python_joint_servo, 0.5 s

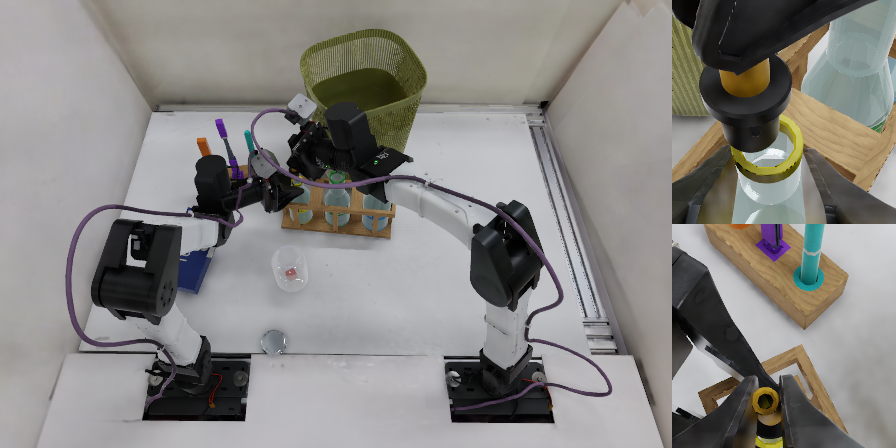R joints 42 111 95 -5 -15 -6, 398 114 229, 48 80 -36, 86 -52 -1, 11. L joints -9 96 43 44 53 8, 392 113 147, 47 -88 -11, -88 -47 0, 26. Camera -167 14 940, 50 1 -87, 0 -100 -1
right.servo_j([0.737, 1.931, 1.654, -0.093, -0.271, -0.104])
right.gripper.move(0.011)
left.servo_j([-0.152, 1.684, 0.742, 0.775, 0.922, 0.148])
left.gripper.move(0.026)

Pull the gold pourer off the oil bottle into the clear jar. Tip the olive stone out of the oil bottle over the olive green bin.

right.servo_j([0.737, 1.908, 1.729, -0.147, -0.280, -0.106])
right.gripper.move(0.000)
left.servo_j([-0.148, 1.683, 0.741, 0.773, 0.917, 0.147])
left.gripper.move(0.007)
